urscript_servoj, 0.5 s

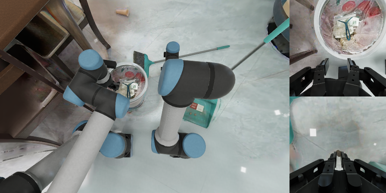R joints -186 -64 119 -140 -94 -4, 499 -137 124, -9 -6 -99, -3 -100 6, 11. L joints -204 -125 128 -94 -90 -14, 284 222 395, 2 -1 -100, -18 -98 0, 42. Camera -5 29 1139, 31 1 -95, 0 -100 -1
servoj([-3.2469, -1.1228, 2.0815, -2.4504, -1.6415, -0.0755]) # right
rq_move(223) # right
servoj([-3.5604, -2.1887, 2.2414, -1.6403, -1.5676, -0.2399]) # left
rq_move(129) # left

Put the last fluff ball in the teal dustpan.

servoj([-3.5297, -1.4325, 2.5852, -2.6326, -1.7567, -0.4193]) # right
rq_move(224) # right
rq_move(130) # left
